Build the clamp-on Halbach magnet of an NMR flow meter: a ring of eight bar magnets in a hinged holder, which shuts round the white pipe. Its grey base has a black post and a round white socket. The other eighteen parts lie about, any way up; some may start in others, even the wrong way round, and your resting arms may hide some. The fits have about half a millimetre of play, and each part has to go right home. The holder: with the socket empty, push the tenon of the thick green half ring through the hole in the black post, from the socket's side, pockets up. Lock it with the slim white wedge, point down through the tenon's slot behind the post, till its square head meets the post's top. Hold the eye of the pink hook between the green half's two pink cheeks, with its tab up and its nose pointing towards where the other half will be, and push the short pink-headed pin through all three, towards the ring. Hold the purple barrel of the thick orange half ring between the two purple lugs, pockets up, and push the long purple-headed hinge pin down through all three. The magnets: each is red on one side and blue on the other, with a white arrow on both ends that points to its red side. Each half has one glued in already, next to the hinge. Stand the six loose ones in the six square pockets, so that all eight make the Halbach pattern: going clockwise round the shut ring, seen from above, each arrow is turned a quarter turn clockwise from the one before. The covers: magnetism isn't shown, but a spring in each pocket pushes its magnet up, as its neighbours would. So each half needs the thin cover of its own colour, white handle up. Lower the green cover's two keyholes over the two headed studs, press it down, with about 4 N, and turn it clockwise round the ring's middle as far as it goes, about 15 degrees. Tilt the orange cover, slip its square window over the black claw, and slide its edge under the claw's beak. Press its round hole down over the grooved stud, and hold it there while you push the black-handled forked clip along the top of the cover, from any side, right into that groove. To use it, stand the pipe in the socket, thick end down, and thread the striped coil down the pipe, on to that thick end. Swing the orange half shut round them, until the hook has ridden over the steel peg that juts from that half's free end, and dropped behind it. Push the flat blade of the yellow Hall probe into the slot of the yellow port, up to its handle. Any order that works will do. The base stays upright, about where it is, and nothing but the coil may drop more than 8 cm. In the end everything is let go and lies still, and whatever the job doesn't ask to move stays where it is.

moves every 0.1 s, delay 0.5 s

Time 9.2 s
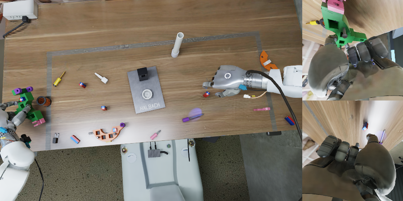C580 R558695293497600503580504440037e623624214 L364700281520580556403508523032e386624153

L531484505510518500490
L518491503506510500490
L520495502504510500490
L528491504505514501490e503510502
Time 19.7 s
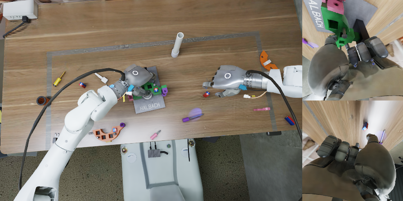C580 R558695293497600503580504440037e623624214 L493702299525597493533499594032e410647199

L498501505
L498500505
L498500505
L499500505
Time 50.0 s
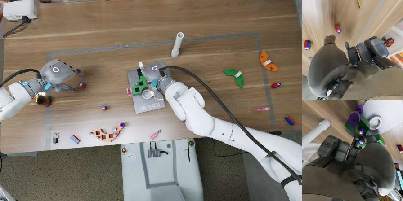C580 R493697304499600502519502402022e591643228 L415700305502600505539495592040e395627201

L501521500499502499500
L501516500
L500513501
L500513501500501500500
L500511500
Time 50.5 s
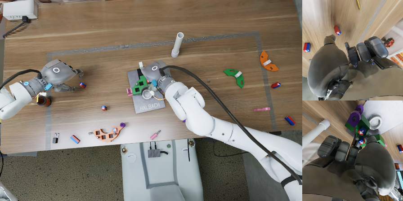C580 R493697304499600502519502402022e591643228 L415704305501600505540495591040e397627202

L501505500
L501504500
L501506500
L501507501
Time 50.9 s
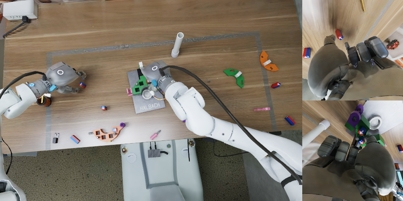C580 R493697304499600502519502402022e591643228 L415710306501600505542495591040e399628206

L500507501
L500505501
L500503500500500500461
L500501500500500500461
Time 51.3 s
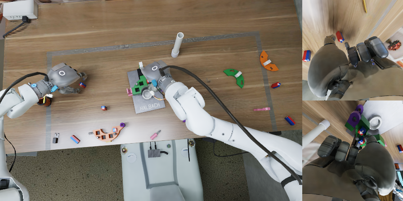C580 R493697304499600502519502402022e591643228 L415712306501600505542495591040e401628208

L501500500500500500490
L501500500500500500490
L500500500500500500490
hold
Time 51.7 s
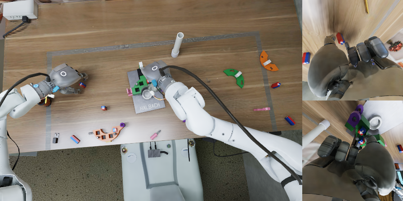C580 R493697304499600502519502402022e591643228 L415715306501600504542496591013e402628210

hold
hold
hold
R500484500 L504487500
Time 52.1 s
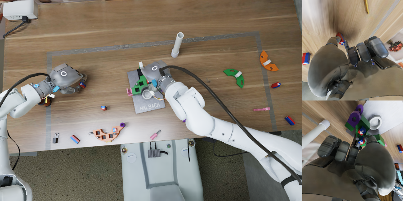C580 R493697304499600502519502402022e592643229 L415715306501600504542496591013e402628209

R501468500 L508475500500498500490
R512467501503501502500 L519472503501496501490
R524477499505502503500 L528478503501494501490
R531488496504503503500 L535483501501494501490
R530494492503502501500 L535484501501493501490
R533499492502502499500 L535482501501493501490
R534503491502502498500 L536481501501493501490
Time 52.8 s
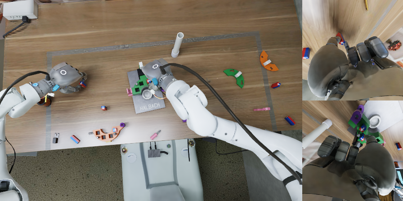C580 R494690304499600502519502402022e593641229 L417709306501600503539496592013e399629205

R519502493 L523487501501497501490
R519503492500501498500 L523487501501497500490
R526505491500501496500 L527485503500493500490
R535508491501501495500 L538481503501493500490
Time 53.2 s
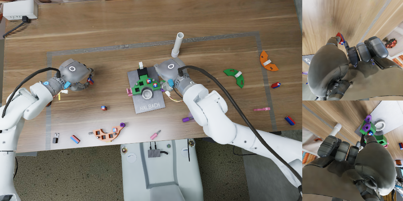C580 R507685303498600508515508401022e604639224 L429703307499600504529497596013e396634194

R519505492 L527486501501497500490
R519505492500500497500 L525487501501496500490
R526507490500501496500 L526485503500493501490
R534510489500501494500 L539480503501493500490
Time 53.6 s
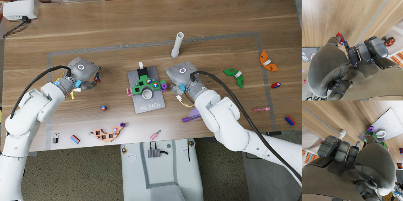C580 R519686300503600509512509401022e612636218 L440697308497600503519497598013e397637191

R519506492500500497500 L527486502501497499490
R519506492500500497500 L527487501500496499490
R526507491500501495500 L527486502500493501490
R534510489499501494500 L541481501501493500490
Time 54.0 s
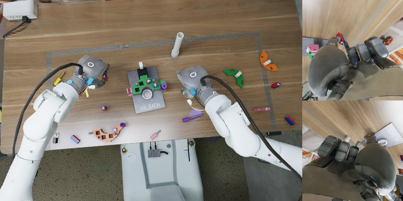C580 R530688297509599510511509401022e619632213 L449693308495600503511497599013e400641191

R519506492500500497500 L529488500500497500490
R520507492500500497500e508494487 L528490499499496500490
R526508490500500495500e510491485 L529489499499492501490
R535510490500501494500 L542485498499492500490
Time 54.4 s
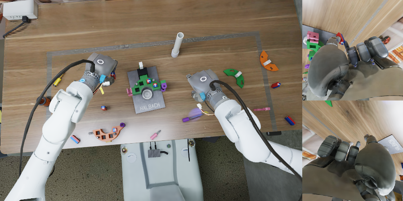C580 R541691294515598510511509401022e624628208 L459688309494600503501497600013e405645195

R519505494500501497500 L531490497499497500490
R519506492499501497500 L525499492498496500490
R526508490500500495500 L521506487496492502490e516500513
R535511489500501494500 L530510483494492502490e522500517
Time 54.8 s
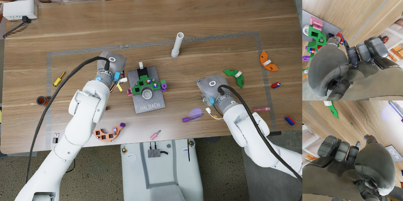C580 R551694291522597509510507401022e629623203 L469684309492600501491498600013e413648200

R519508492500501497500 L520506490497496502490
R520508491499501496500 L511510495
R526509489499500495500 L503515498499499500490
R535509489500501494500 L503519497498498500490e501500501
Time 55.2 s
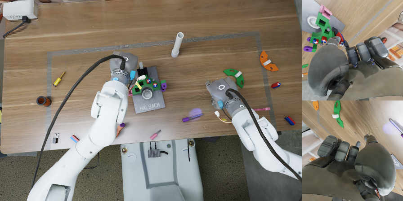C580 R560696289526596510510507401022e632618199 L478682307491600498483500599013e420650205

R524505494501501496500 L503512497e499497503
R529505494501501495500e503500476 L501504499
R533507492500501495500e503498476 L499499501
R538509490500502494500 L499499501
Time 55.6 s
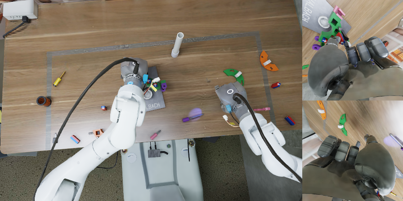C580 R571699284534594509509506401022e634613194 L484686303490599494478504597013e425651208

R524505495500501496500
R523506493500501497500e501514475 Le495494505
R529507492500501495500e501521467 Le494492505
R535511488499502495500 L499498501
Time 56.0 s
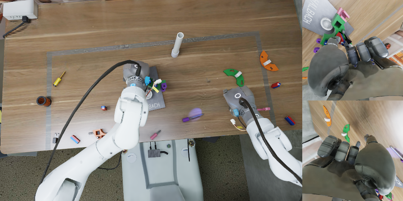C580 R582702281540591509508506401022e635613186 L485690302490599492477505597013e426651208

R522507493499501497500
R519505495500501497500
R518505495500501497500e497516480
R517506493499501497500e496518478 Le494492505
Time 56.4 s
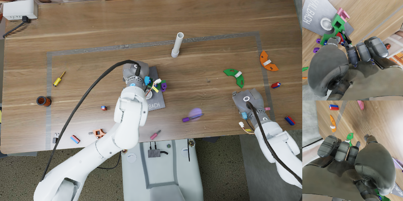C580 R593704278546588509508506400022e636615177 L485690303489599492476505597013e425650209

R513505495 Le494491506
R510504497500500499500
R510503498
R508504497500500499500
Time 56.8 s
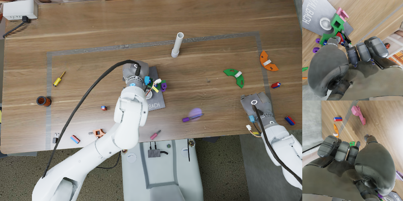C580 R602706276551586509507506400022e636618170 L485690303490599492476505597013e424649210

R508503497500500498500e497507492
R508503496e497508491 Le494491506
R507503497 Le494490506
R505502499 L499499501
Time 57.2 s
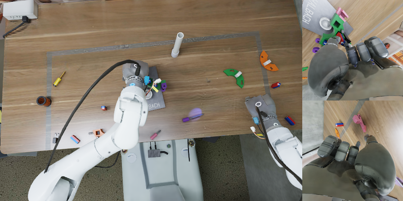C580 R606707275552585508506505400022e635622164 L485689303489599492476505597013e423647211

R502501499
R500502499
hold
hold
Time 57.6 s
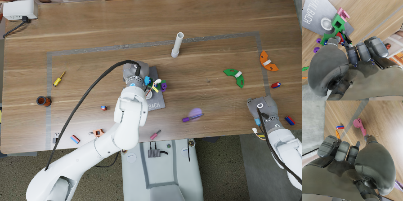C580 R608708274553584508506505400022e634623162 L485690302490599492476505597013e422646211

hold
hold
hold
hold
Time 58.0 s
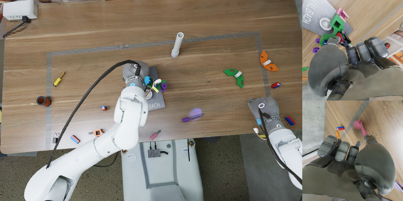C580 R609708274554584508506505400022e634623161 L485690302489599492476505597013e421645212

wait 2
L499502500502499501490
L498503500504499502490
L500506499
L501507497
L500505499e497495503
L499504500e497494505
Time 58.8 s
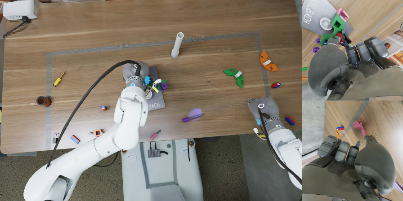C580 R609708274554584508506505400022e634623161 L485689303489599494476504597013e421645212

L499503501
L500502500
L501503499
L502502500
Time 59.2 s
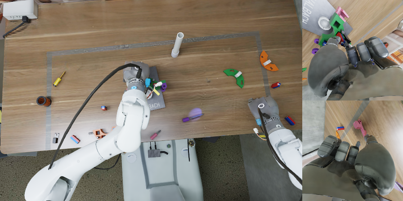C580 R609708274554584508506505400022e634623161 L485691302489599495476502597013e421645212

L503502500e500494506
L503502500e500493507
L501501500
L500501501
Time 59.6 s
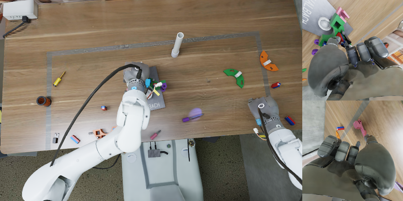C580 R609708274554584508506505400022e634623161 L485692303488599496476501597013e420644213

L499501501
L499501502
hold
Le498493505
